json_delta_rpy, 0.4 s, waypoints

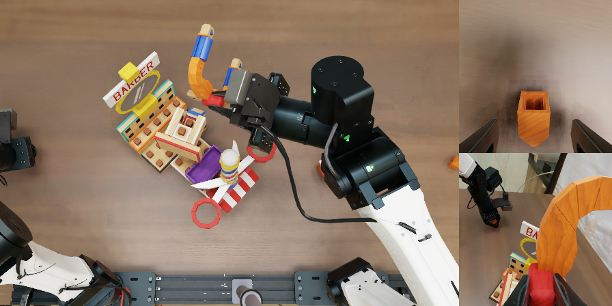R 271 8 372, 36 89 -29, 93 -30 23, 19. L 301 476 25, 37 7 -93, 17 -99 -1, 52. Camera 32 -2 896, 29 -1 -96, 0 -100 1

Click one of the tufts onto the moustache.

{"right": {"position": {"x": -0.1, "y": -0.1, "z": -0.4}, "rotation": {"roll": 0.0, "pitch": -0.1, "yaw": 0.4}, "grip": 0.00}, "left": {"position": {"x": 5.2, "y": 0.8, "z": -9.1}, "rotation": {"roll": 0.1, "pitch": -0.9, "yaw": 0.6}, "grip": 0.56}}
